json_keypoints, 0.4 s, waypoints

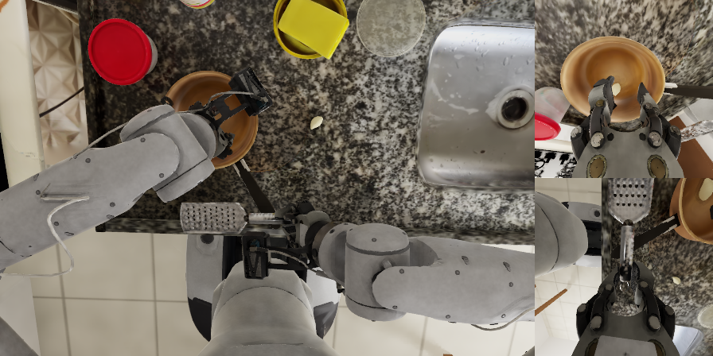R 231 -21 127, -10 41 -91, 99 10 -7, 20. L 392 106 79, 4 -15 -99, -81 -58 6, 37. Camera 472 24 767, -25 -1 -97, 4 -100 0
{"right": {"points": [243.1, -69.8, 236.3, 211.3, -22.7, 128.8, 250.8, -18.8, 126.1]}, "left": {"points": [387.9, 123.4, 197.2, 368.9, 88.8, 80.3, 415.5, 122.2, 77.0]}}

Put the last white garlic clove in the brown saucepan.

{"right": {"points": [242.9, -69.6, 236.4, 221.1, -21.6, 128.1, 241.0, -19.7, 126.8]}, "left": {"points": [398.4, -9.9, 211.8, 377.3, -37.0, 93.3, 422.5, -1.3, 91.1]}}
